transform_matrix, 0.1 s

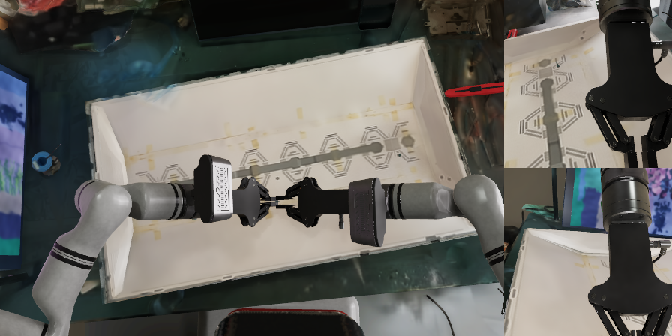R 276 -3 80, 7 86 -50, 99 1 16, 9. L 279 17 69, 11 -73 -67, -99 1 -17, 3. Camera 152 14 867, 24 5 -97, 0 -100 -5
right matrix: -0.137 0.988 0.075 0.276 0.508 0.005 0.861 -0.003 0.851 0.156 -0.502 0.080; gripper: 0.009
left matrix: -0.127 -0.986 0.107 0.279 -0.679 0.008 -0.734 0.017 0.723 -0.165 -0.671 0.069; gripper: 0.003

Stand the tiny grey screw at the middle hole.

right matrix: -0.141 0.987 0.073 0.276 0.507 0.009 0.862 0.000 0.850 0.158 -0.502 0.079; gripper: 0.008
left matrix: -0.126 -0.986 0.106 0.279 -0.680 0.008 -0.733 0.017 0.722 -0.164 -0.672 0.069; gripper: 0.001
